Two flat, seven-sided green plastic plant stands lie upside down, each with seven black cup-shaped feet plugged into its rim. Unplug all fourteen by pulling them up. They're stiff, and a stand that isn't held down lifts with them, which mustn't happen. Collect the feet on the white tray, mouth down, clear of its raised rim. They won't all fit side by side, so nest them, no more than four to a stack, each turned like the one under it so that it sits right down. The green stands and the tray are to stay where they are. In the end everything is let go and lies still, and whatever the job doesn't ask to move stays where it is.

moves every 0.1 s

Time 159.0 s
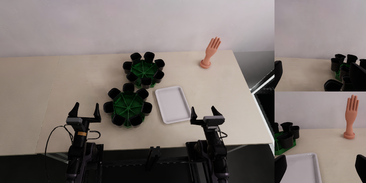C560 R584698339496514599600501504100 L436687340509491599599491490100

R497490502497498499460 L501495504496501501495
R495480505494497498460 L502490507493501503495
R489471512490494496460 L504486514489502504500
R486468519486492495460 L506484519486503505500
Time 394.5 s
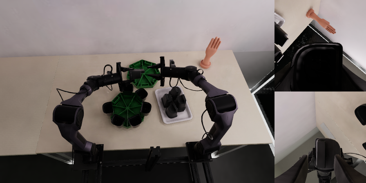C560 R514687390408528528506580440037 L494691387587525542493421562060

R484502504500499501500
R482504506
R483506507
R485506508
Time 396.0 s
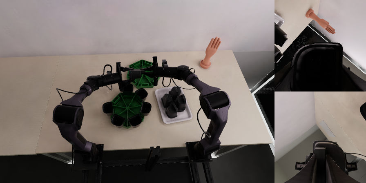C560 R505689391408527527506579440011 L493691387587524542492421561064

R501500503 L500501499500501500531
L500501500500500500522
R499500497
R499500496
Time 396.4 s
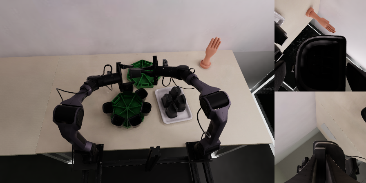C560 R505689393409528529505580440011 L494691387588524541492422562090

R499500496
R499500497
R508501497 L491501500
R516502498 L483501499
R522503497503497497490 L471501493499501502500
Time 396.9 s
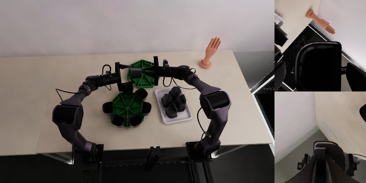C560 R507689392408528527505579439011 L491691387587525542492422562090

R525503497506496493490 L463500487499503502500
R522502495508495492490 L463498484499503502500
R519501493510494490490 L464499479499504506500
R518500491512493488490 L465500474499504510500
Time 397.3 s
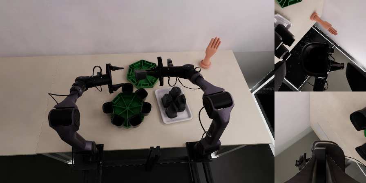C560 R513691391409534524515581444011 L478691384587529540498422562090

R516500492512494488490 L469501474498504511500
R517500492514493486490 L472503474498504515500
R519501492515492485490 L473504476498503519500
R522502492516491483490 L475503477499502523500
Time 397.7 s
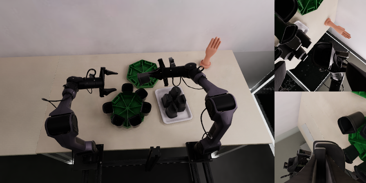C560 R518693388413544521532584456011 L469693376582545535515424563090

R524502493517491482490 L476500478500501524500
R525502494517491481490 L478499479500501524500
R525502495517491481490 L479499481500500524500
R526502496517491481490 L482499481500500524500
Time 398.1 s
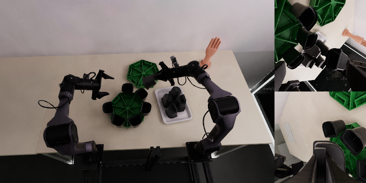C560 R524695385421558520552581473011 L462694369568565534536431563090

R526502497516491481490 L484499480501501524500
R527501498516491480490 L485500481501501524500
R528501499516491480490 L485502481501501524500
R529501499516491480490 L486506482500502524500
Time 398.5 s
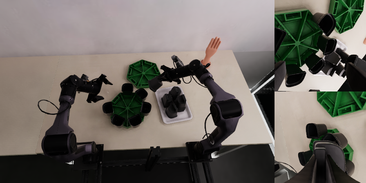C560 R532697383432570521570571491011 L457695362549581531555443561090

R529500500516492480490 L487510482499502524500
R529500501516492480490 L489515488501503524500
R529499502515492480490 L490519494503503523500
R528499503515491479490 L494527497504506522500
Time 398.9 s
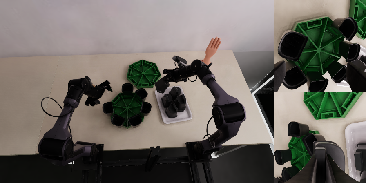C560 R540698382445580524583555507011 L455701357528592528572461557090

R528499504515491479490 L498533498504508522500
R527497505516491479490 L501536496504510520500
R526496506516491480490 L502538496503512519500
R518495506513493486490 L501527499503508513500
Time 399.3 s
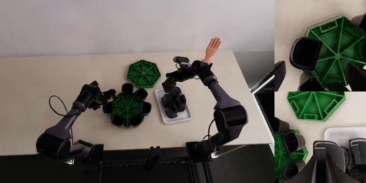C560 R548698383461587530592535521011 L455713354511596527586477546090

R517497506512493486490 L501523499503508512500
R517498506512493486490 L501522498504509511500
R516498506511494487490 L501520498503509510500
R517499507511494486490 L499517500505509511500
